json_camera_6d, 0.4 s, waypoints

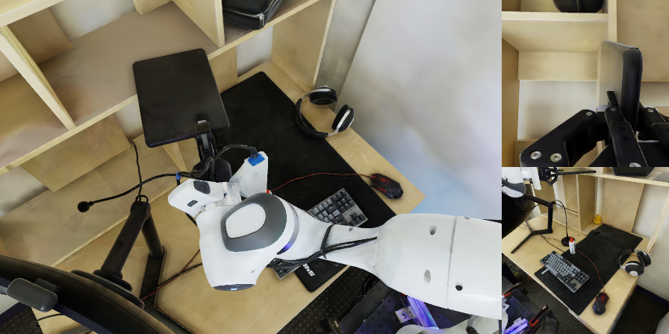R -103 -96 717, -22 -85 48, 1 49 87, 15. Camera 1101, 1 -46 -89
{"arm": {"position": [-0.103, -0.096, 0.717], "rotation": [0.976, -0.194, 0.094, 0.013, 0.490, 0.872], "gripper": 0.015}}

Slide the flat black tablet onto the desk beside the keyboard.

{"arm": {"position": [-0.009, 0.033, 0.657], "rotation": [0.942, -0.303, 0.146, 0.027, 0.502, 0.864], "gripper": 0.000}}
